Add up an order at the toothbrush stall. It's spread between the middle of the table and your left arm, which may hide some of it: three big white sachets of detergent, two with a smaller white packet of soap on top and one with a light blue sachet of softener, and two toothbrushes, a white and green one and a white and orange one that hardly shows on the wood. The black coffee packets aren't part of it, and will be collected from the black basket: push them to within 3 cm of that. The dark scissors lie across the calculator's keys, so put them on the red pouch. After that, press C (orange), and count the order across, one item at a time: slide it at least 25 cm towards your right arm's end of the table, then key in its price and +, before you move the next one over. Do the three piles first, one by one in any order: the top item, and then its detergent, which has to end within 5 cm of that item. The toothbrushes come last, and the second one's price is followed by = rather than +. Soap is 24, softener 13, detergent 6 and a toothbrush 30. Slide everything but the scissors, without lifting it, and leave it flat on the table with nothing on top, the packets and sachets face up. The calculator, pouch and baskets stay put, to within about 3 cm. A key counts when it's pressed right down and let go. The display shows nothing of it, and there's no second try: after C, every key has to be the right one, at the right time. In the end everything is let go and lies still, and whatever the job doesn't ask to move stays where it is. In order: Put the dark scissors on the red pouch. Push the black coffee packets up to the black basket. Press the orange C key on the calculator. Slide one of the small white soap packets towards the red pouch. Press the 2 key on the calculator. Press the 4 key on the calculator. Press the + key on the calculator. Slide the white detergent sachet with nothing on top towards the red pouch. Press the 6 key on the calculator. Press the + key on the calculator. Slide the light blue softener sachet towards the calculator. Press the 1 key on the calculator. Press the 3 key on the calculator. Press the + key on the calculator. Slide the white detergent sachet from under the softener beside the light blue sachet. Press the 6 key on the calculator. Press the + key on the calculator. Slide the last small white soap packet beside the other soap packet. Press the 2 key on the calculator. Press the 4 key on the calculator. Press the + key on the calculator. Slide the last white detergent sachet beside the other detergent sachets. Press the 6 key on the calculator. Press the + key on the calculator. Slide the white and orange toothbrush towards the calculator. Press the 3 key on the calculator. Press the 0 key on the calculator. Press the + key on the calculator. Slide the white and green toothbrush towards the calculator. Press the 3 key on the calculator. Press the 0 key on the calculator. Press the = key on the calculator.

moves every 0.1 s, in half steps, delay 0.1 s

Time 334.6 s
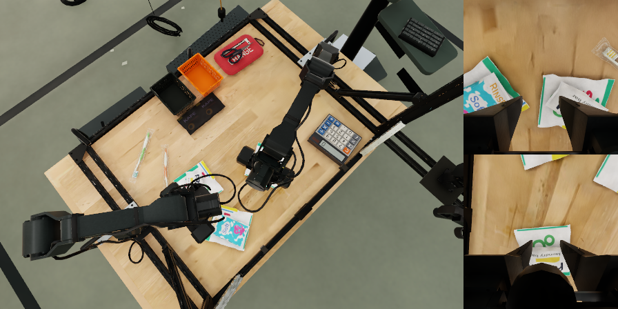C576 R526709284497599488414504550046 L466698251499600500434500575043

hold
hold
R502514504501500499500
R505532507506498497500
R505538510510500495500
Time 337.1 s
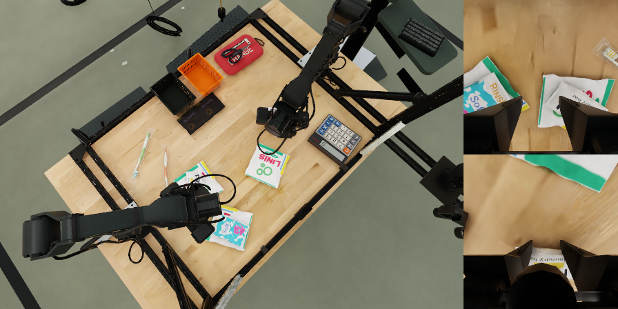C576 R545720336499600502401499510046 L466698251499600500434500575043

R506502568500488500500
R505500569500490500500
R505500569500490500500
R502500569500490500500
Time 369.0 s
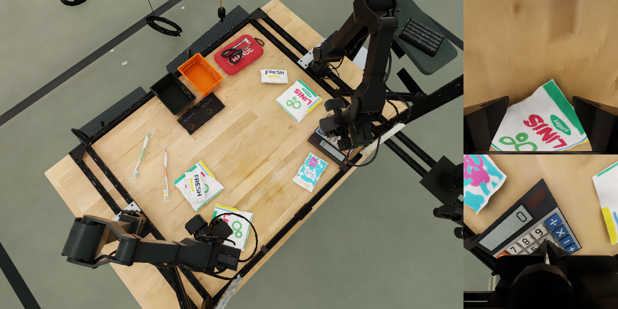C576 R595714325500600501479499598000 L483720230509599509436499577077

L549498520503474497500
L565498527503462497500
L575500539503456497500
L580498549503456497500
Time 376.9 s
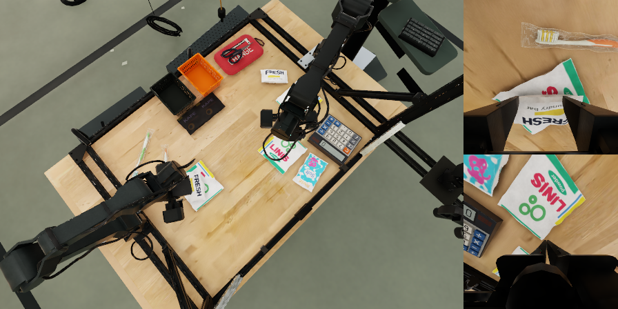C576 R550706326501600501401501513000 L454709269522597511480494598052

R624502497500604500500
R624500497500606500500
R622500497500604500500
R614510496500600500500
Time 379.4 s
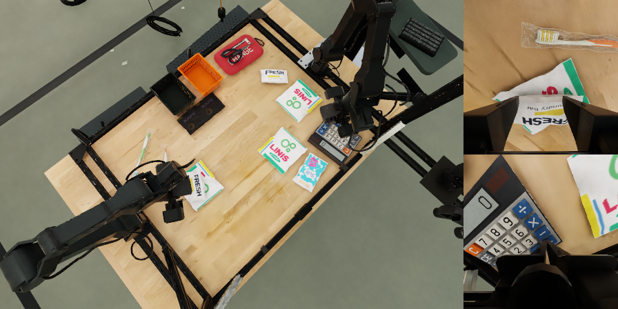C576 R597716338501600501478499598000 L454709269522597511479494598052

R499514499
R500510500
R501490501
R499476501
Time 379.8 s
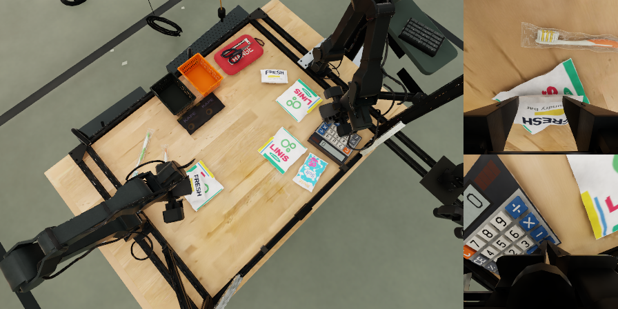C576 R597718338501600501478499598000 L454709269522597511479494598052

R500480500
R500492500
hold
hold
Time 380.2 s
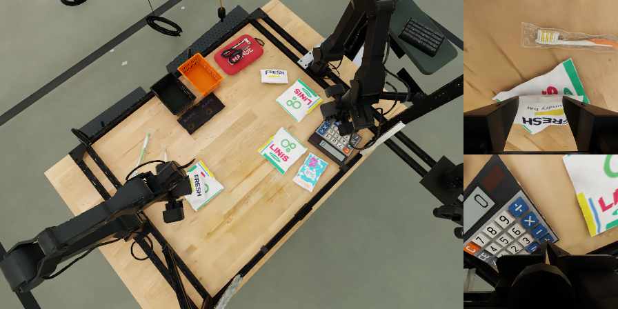C576 R597715339501600501478499598000 L454709269522597511479494598052

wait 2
R515496468 L503514506
R531494436 L508528510499502499500
R538498426 L507536507
R531504436 L509534505
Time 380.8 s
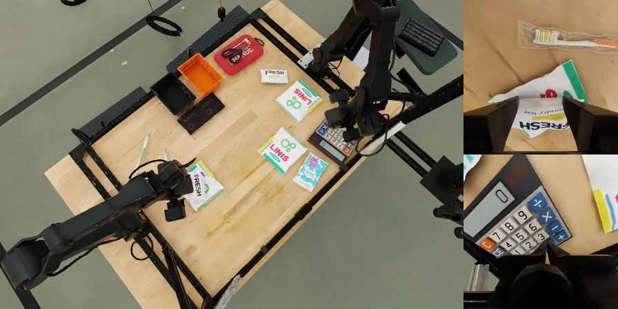C576 R601714331501600501478500598000 L455713270522597510480494598052

R517506467 L520520505501502499500
R505502488 L530506506
L541498502503494497500
L548498498506488497500
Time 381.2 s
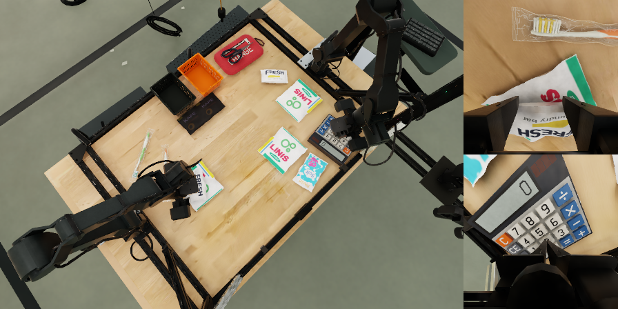C576 R604715325501600501478499598000 L459716271523597510480494598052

L558500496508478497500
L565502497511468499500
L568504502511458499500
L568504505511452499500
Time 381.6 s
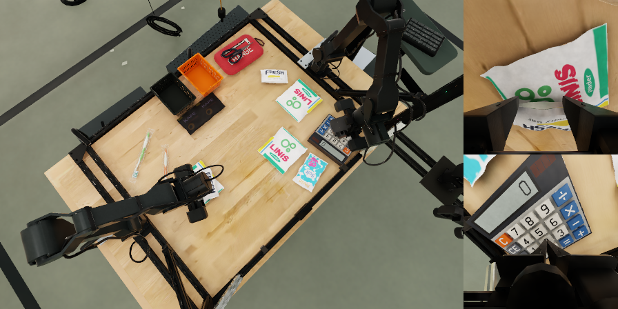C576 R604715325501600501478499598000 L471717270521596520464489593052

L564508515510448498500
L562510521507448498500
L559506530501450493500
L558506534498450490500
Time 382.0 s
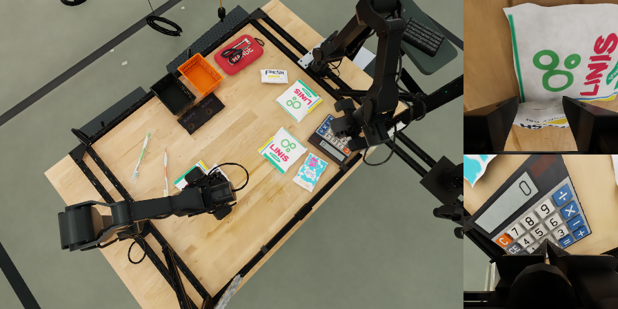C576 R604715325501600501478499598000 L483718273513594531434485574052

L556506540495448485500
L552506544494448483500
L546502550497450486500
L542500555501450487500
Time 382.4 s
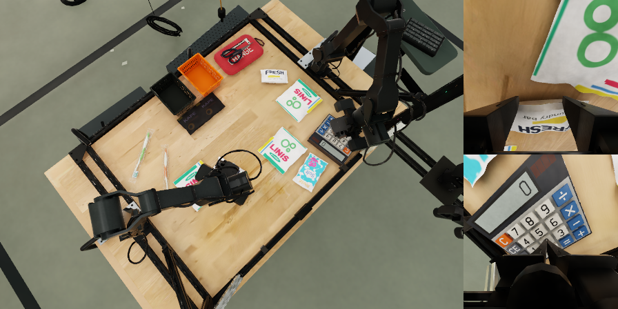C576 R604715325501600501478499598000 L494720282510594532412494546052

L533500559504462493500
L527498562504472496500
L520496564504488498500
L516498566504494498500
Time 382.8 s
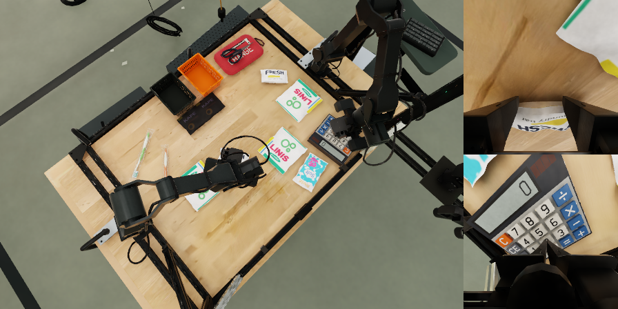C576 R604715325501600501478499598000 L501720295506593537403498522052

L513498569506498500500
L513500569507500498500
L514498567507500498500
L513498569
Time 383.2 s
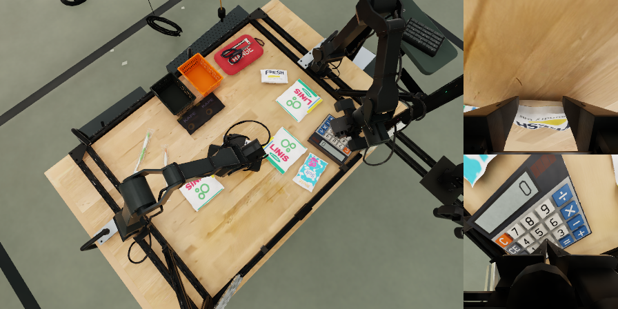C576 R604715325501600501478499598000 L504720308507591540403498522052

L514498567504500498500
L513498569507500498500
L513500566506502500500
L514496567506502500500
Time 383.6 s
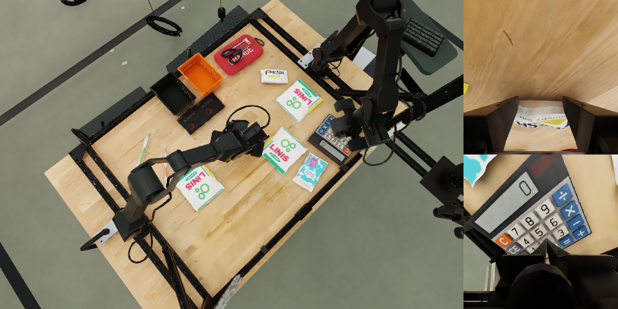C576 R604715325501600501478499598000 L506720320508590543402498522052

L512496567506506500500
L510498569504510498500
L512498567506514497500
L513498569506516497500
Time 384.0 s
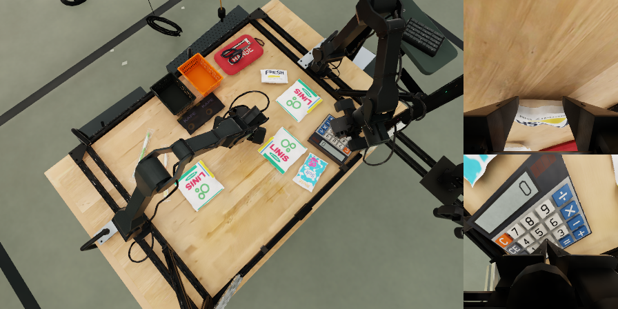C576 R604715325501600501478499598000 L508720333510589545404498527052

L514498567506518500500
L516498566504520498500
L519496566506520497500
L519498566506520497500
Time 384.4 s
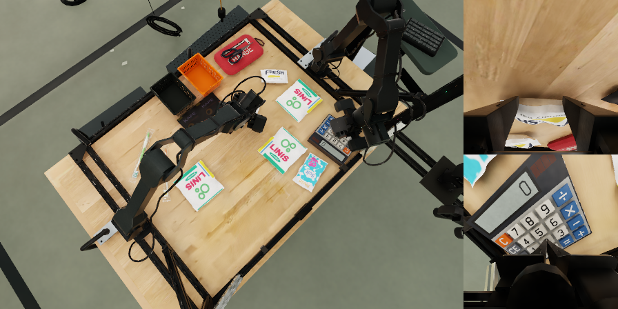C576 R604715325501600501478499598000 L511720346518587546408498538052

L521498566506518497500
L523496564504518498500
L522498553504514498500
L522496541504510498500
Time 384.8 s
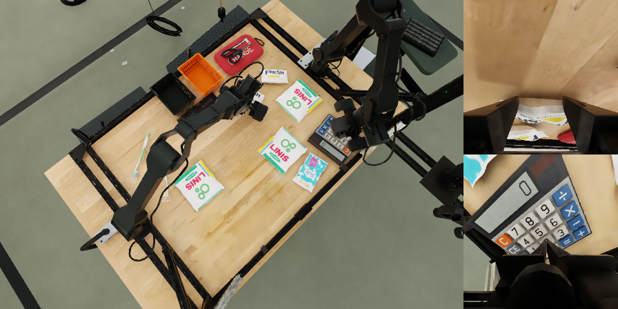C576 R604715325501600501478499598000 L516720361526585546414498551052

L511500521
L505500507
hold
hold
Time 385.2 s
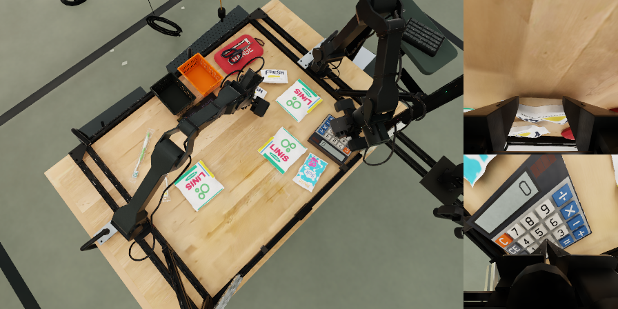C576 R604715325501600501478499598000 L517720363527584547415498552052

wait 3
L492488490
L486478479
L482444470
L481416464
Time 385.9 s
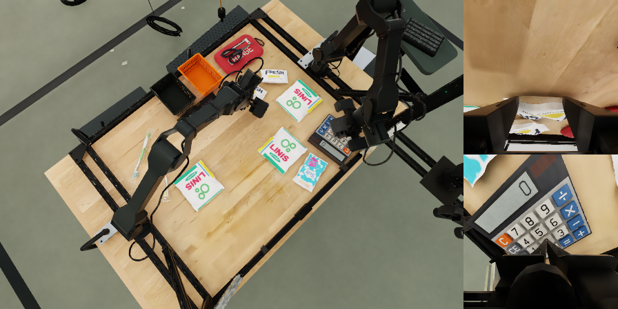C576 R604715325501600501478499598000 L516717361527584546415498552052

L466424442
L454452426
L459482435
L472490456
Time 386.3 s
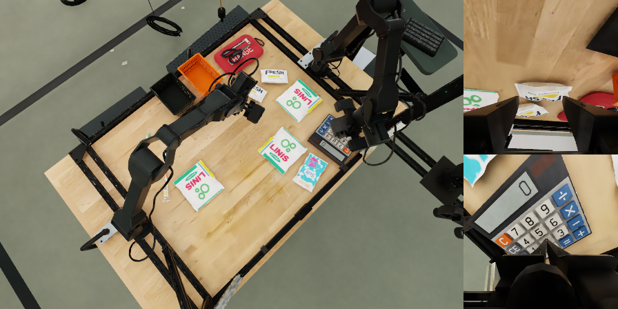C576 R604715325501600501478499598000 L509704349527584547415498552052

L486498479
L495500493
hold
hold
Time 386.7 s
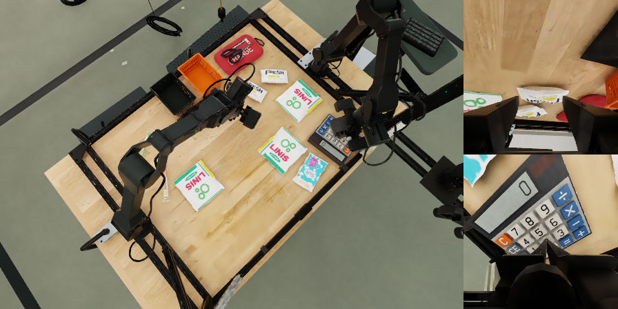C576 R604715325501600501478499598000 L506703345527584547415498552052

R500508500 L491500486499502501525
R499518501 L480502471496504504525
R500516503 L459506438490508508516
R501510501 L446506410486510509500
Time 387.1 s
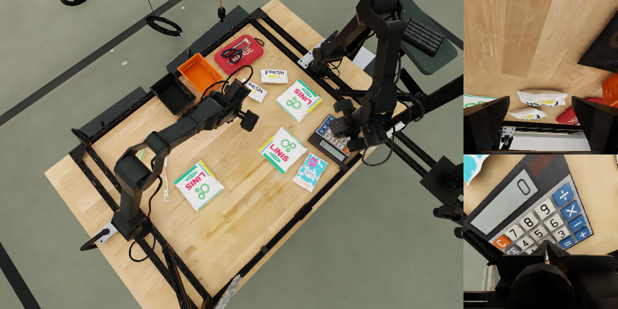C576 R604717325501600501478499598000 L503703341526585545415498553076

R500490500 L433508393484510512500
R500476503 L427506387482512514500
R505480464 L427508385484512515500
R512492427 L427508385484512515500
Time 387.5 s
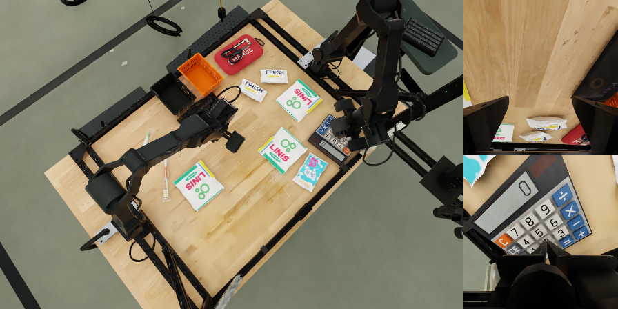C576 R604715324500600502478499598000 L490703321522592533420497560077

R510506441 L428508383482512514500
R503518481 L427506387484512512500
R500516500 L427508385482512514500
R500510500 L425506383482512514500
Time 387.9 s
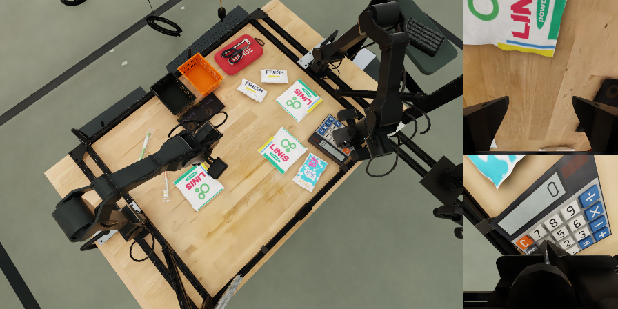C576 R606716316500600501479499598000 L474704295515597520426497567077

R501492501 L425508386482512514500
R499474501 L425508386484512512500
R489480530 L431518391484512512500
R479492562 L436526398485512513500
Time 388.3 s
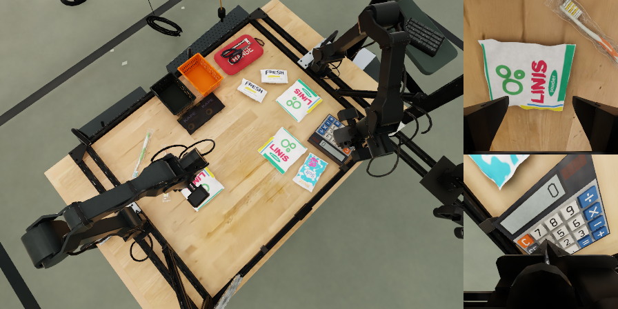C576 R605714317500600501479499598000 L461705275508599509432499573077

R470508586 L453524427489508509500
R469510593 L470520456493504505500
R471512582 L488510481
R478512566 L495504493
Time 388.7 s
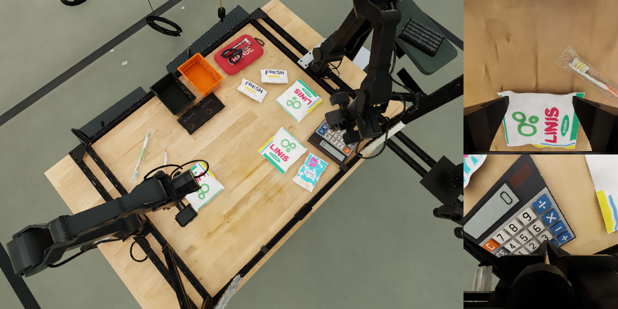C576 R599715335500600502479498598000 L452709262502600502436500577077

R487516535
R496520510
R500514497
R500510500
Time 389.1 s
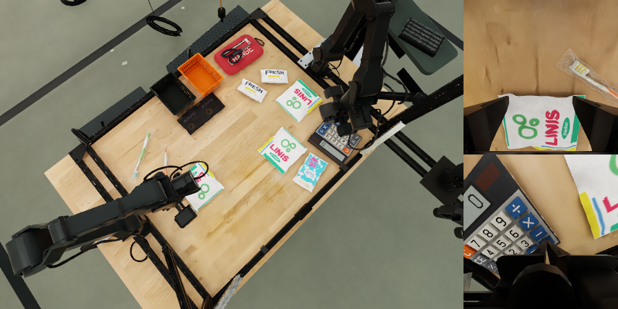C576 R597717339500600501479499598000 L452709262503600502435500576077

R501490501
R501476501
R501480501
R500492500
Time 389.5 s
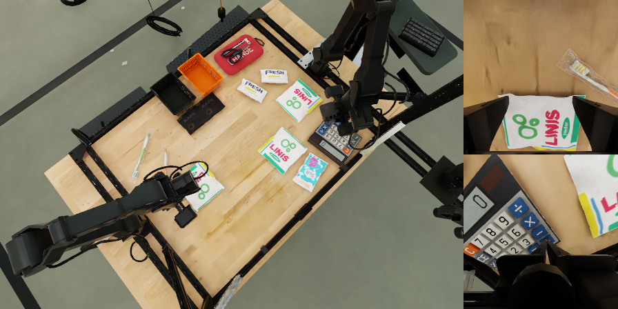C576 R597716339500600501479499598000 L452709262503600502435500576077

hold
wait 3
R494494468500502500500 L503516503
R490490437 L503532503
R488494430 L504548504
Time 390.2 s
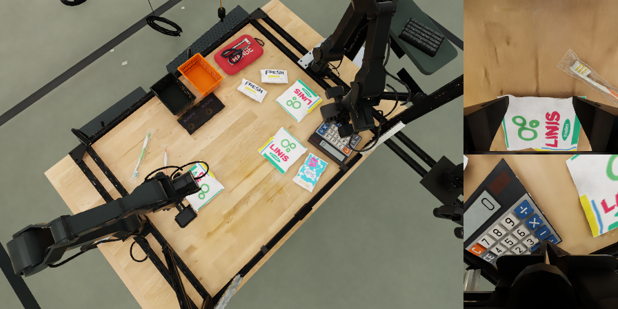C576 R597714335501600501479499598000 L452711262503600502435500576077

R489502438 L503554503
R494504468 L510540509
R498502490 L516524512
L524510519
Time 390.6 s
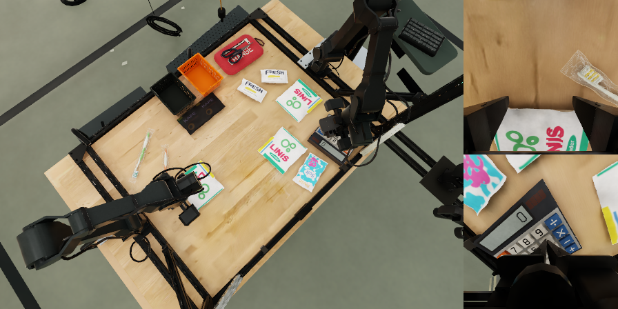C576 R595714325501600501479499598000 L454720263502600502435500576077

L526502521500498500500
L544498535500490500500
L562498545501484499500
L572498555501482499500
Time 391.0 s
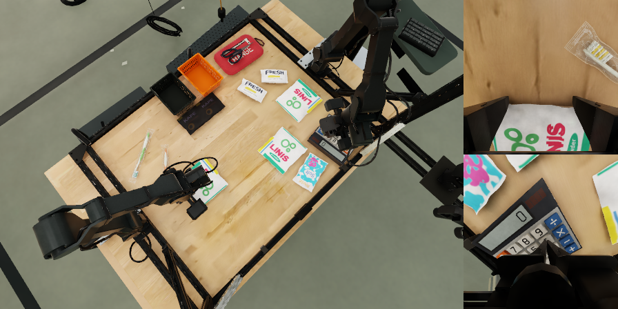C576 R595714325501600501479499598000 L460721268502600502433500574077

L572498560501482499500
L571498567501482499500
L570498569500482500500
L566496571501484501500
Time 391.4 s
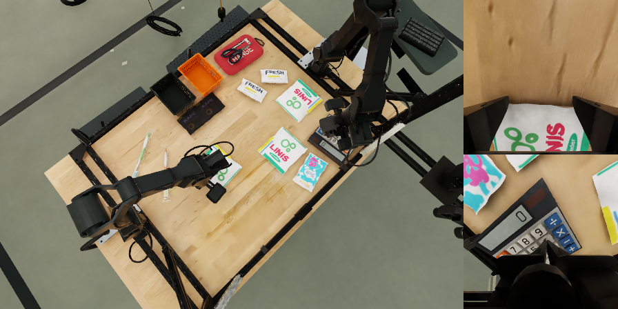C576 R595714325501600501479499598000 L476721282503600502423501563077

L564498572501484501500
L562496575501486499500
L560498576501488499500
L558498579501488499500
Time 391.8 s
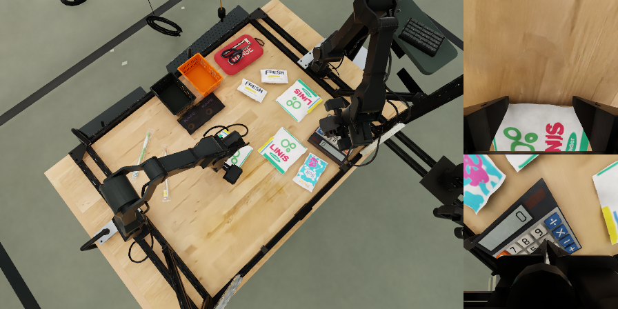C576 R595714325501600501479499598000 L487721295502600503417500556077

L555498580501488499500
L553496581501490499500
L549496583503492500500
L546498583501494501500
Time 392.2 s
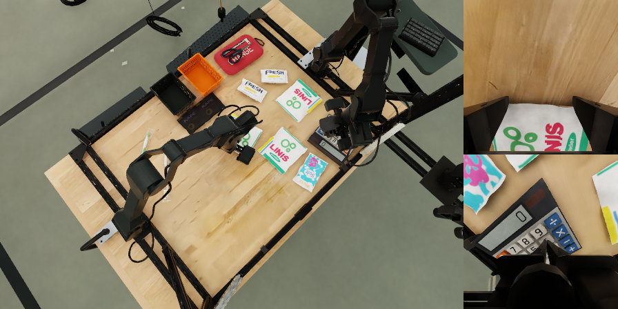C576 R595714325501600501479499598000 L498721311503600504413500550077

L546496586500494500500
L536498565
L525498544501498499500
L506488511
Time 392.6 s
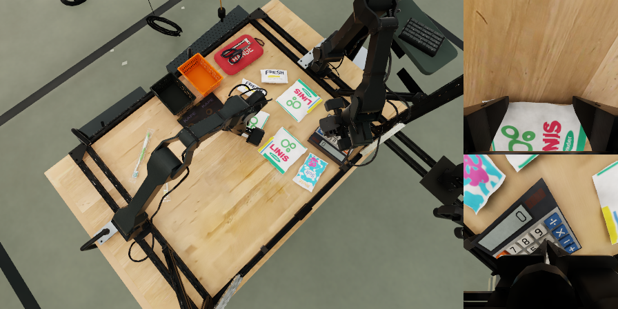C576 R595714325501600501479499598000 L506721326502600504411500546077

L494478486
L483444468
L480418463
L458426451
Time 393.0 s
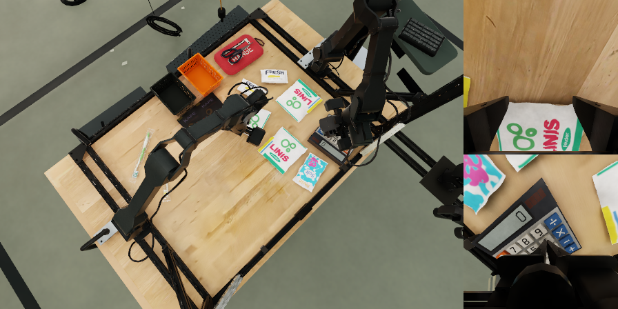C576 R595714325501600501479499598000 L505713323503600505412500547077

L436452442
L443480453
L459490468
L481498485
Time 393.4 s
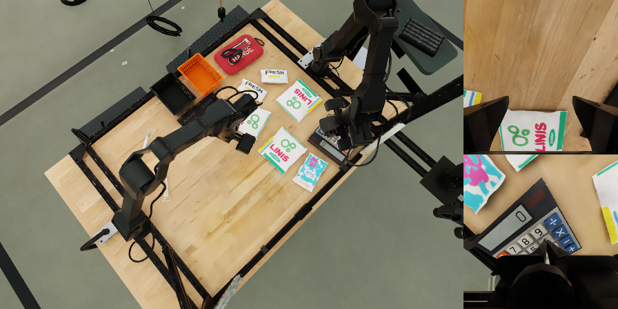C576 R595714325501600501479499598000 L495704313502600505412500547077

L494500495
hold
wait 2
R500508500 L486500495500506500500
R500518500 L471502490499512501500
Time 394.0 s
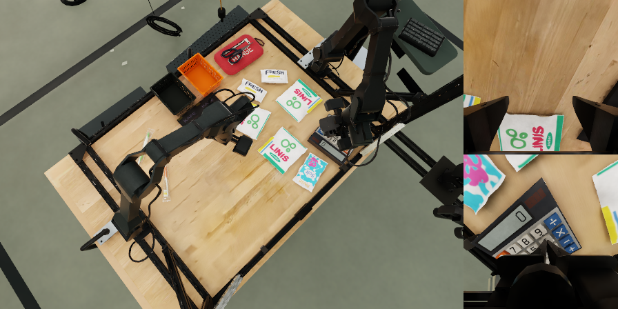C576 R595715325501600501479499598000 L493704311502600505412500547077

R500516500 L434504478497528503500
R500510500 L406504466497540503500
R500490500 L386506459500548503500
R499474501 L380506456499552501500
